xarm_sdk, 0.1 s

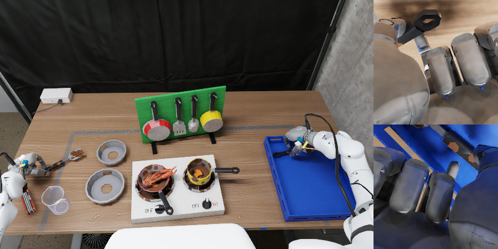R 609 -472 32, 1 -19 -98, -100 2 -2, 25, tips -62 -146 232, -58 -178 232, -30 -144 134, -9 -147 130, 10 -154 122. L 552 549 22, 13 -16 -98, 75 66 -1, 14, tips -57 157 221, -58 181 223, -30 153 127, -9 155 123, 10 161 115. Camera -88 3 1013, 66 -3 -75, -4 -100 0
right.set_servo_cartesian([608.7, -472.4, 32.2, -178.9, -10.8, -91.4])
right.set_gripper_position(224)
right.move_thumb(-61.7, -145.7, 231.7)
right.move_index(-57.7, -178.3, 231.9)
right.move_middle(-29.8, -144.4, 133.8)
right.move_ring(-9.0, -146.6, 130.4)
right.move_little(10.0, -153.6, 122.4)
left.set_servo_cartesian([551.9, 549.0, 22.0, -179.4, 11.6, 131.3])
left.set_gripper_position(123)
left.move_thumb(-57.0, 157.0, 220.9)
left.move_index(-58.0, 181.4, 223.1)
left.move_middle(-30.0, 153.3, 127.4)
left.move_ring(-9.1, 155.0, 123.5)
left.move_little(10.2, 160.8, 115.3)

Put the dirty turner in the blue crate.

right.set_servo_cartesian([605.5, -462.2, 68.6, -177.5, -10.5, -91.3])
right.set_gripper_position(424)
right.move_thumb(-64.6, -139.8, 233.1)
right.move_index(-60.5, -185.3, 233.6)
right.move_middle(-29.8, -144.3, 134.0)
left.set_servo_cartesian([553.7, 536.7, 59.2, -180.6, 11.8, 130.2])
left.set_gripper_position(0)
left.move_index(-57.9, 181.4, 223.1)
left.move_ring(-9.0, 155.0, 123.6)
